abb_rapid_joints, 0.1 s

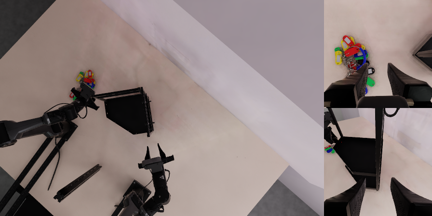R joints -17 69 -51 60 64 -89, 287 -174 271, 48 68 -56, 82 -58 -1, 43. L joints -28 70 -38 31 50 -45, 259 268 116, 40 18 -90, 4 -98 -18, 33. Camera 409 -116 1264, 5 4 -100, 66 -75 0
T_ROB_R: MoveAbsJ [-17.3,69.2,-50.9,59.7,63.8,-89.1], vmax, fine, tool0;
T_ROB_R: g_MoveTo 43.2;
T_ROB_L: MoveAbsJ [-27.9,69.7,-38.1,30.5,50.3,-44.7], vmax, fine, tool0;
T_ROB_L: g_MoveTo 33.3;

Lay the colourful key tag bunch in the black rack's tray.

T_ROB_R: MoveAbsJ [-17.4,68.3,-50.7,60.1,63.9,-88.5], vmax, fine, tool0;
T_ROB_R: g_MoveTo 43.7;
T_ROB_L: MoveAbsJ [-28.2,78.9,-33.8,45.0,50.3,-64.0], vmax, fine, tool0;
T_ROB_L: g_MoveTo 28.1;
